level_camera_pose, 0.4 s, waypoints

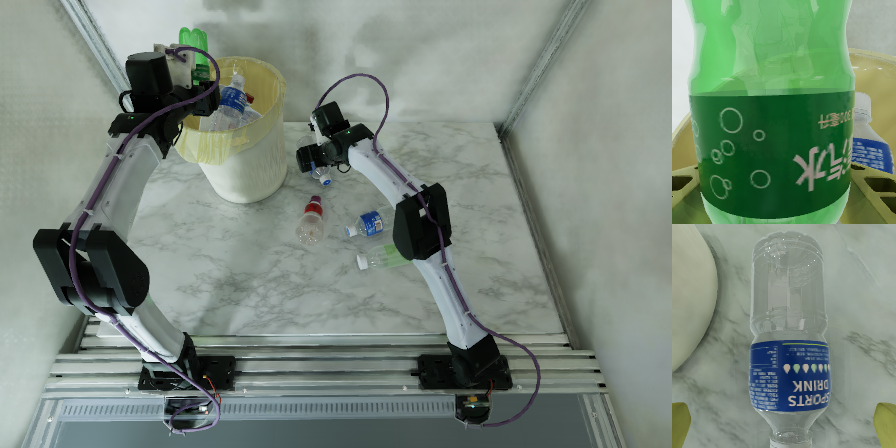R -34 756 655, -30 81 50, 91 9 40, 93. L -297 515 647, 6 37 93, 100 2 -8, 53. Camera 851, 1 86 51, 100 -1 0
R491689414470581550591509540093 L426629412506537593600502492053

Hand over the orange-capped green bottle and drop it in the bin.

R492689414470581551591509540093 L426628411506537593600502492014
